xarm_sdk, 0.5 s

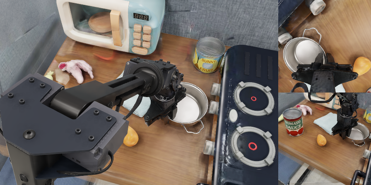R 318 -59 28, 12 -7 -99, -85 51 -13, 9. Camera -5 -120 576, 53 20 -82, 35 -94 0
arm.set_servo_cartesian([318.2, -59.0, 27.6, -172.3, 0.0, -120.6])
arm.set_gripper_position(146)

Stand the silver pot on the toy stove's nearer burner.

arm.set_servo_cartesian([290.5, -61.8, 99.2, -172.2, 0.0, -120.4])
arm.set_gripper_position(0)
